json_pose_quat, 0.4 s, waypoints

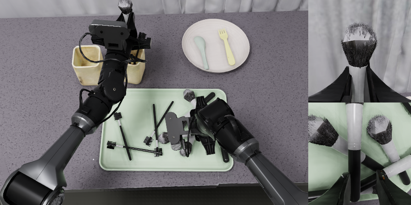R 356 -114 75, 30 -3 -95, 94 16 30, 29. L 573 76 257, 99 -15 5, -15 -99 4, 18. Camera 8 -2 857, 47 1 -88, 1 -100 -1
{"right": {"position": [0.356, -0.114, 0.075], "rotation": [0.125, 0.641, 0.752, 0.090], "gripper": 0.029}, "left": {"position": [0.573, 0.076, 0.257], "rotation": [0.069, 0.690, -0.036, 0.720], "gripper": 0.018}}

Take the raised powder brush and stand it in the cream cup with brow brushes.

{"right": {"position": [0.353, -0.120, 0.070], "rotation": [0.127, 0.640, 0.754, 0.075]}, "left": {"position": [0.573, 0.076, 0.256], "rotation": [0.069, 0.691, -0.036, 0.719], "gripper": 0.000}}
